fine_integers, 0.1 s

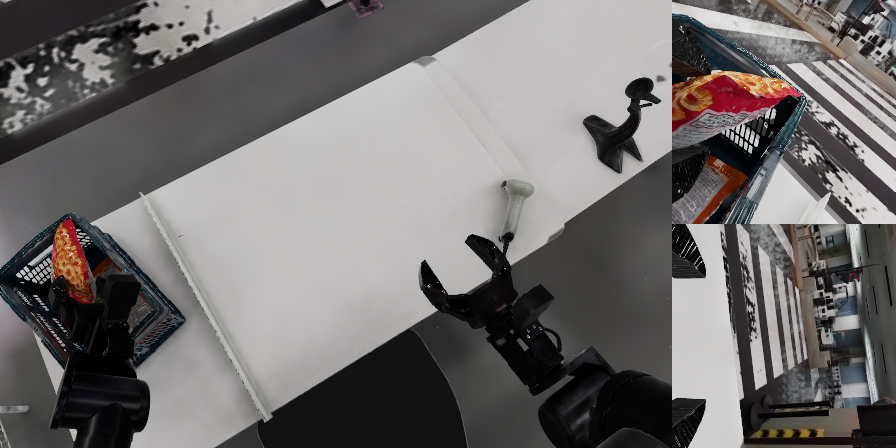R 322 -268 262, 99 -1 -17, -3 -99 -13, 95. L 661 351 147, 87 16 -47, -27 -64 -72, 62. Camera 225 17 1068, 27 -17 -95, -54 -84 0
32223,-26817,26238,-23367,1591,-19753,9480,66148,35055,14678,-21345,8593,-11756,6163

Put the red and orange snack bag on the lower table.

32853,-25305,26613,-23654,2057,-18560,9480,65368,34297,16823,-21346,8592,-11755,5522
